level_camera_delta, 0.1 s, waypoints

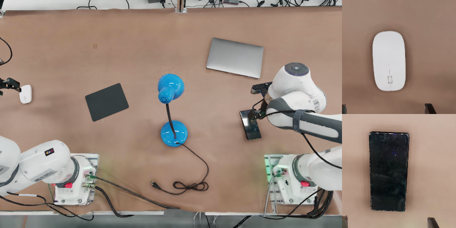R 397 916 264, 5 98 -21, 98 -1 19, 85. L -824 930 421, -1 100 -2, 98 1 21, 85. Camera 1046, -2 95 31, 100 2 0

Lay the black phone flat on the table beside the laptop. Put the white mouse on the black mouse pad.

R494505491501502502500 L488503504501501500500
